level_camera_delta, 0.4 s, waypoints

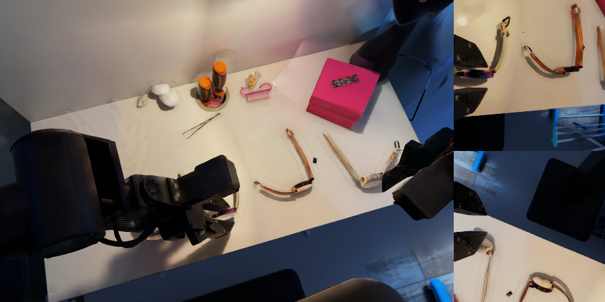R 295 609 144, -8 99 -6, -61 0 79, 22. L -6 665 110, 49 87 7, 27 -7 -96, 27. Camera 698, 0 94 34, 100 0 0

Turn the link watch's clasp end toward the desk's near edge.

R500500500500500500501 L480438511501490501501
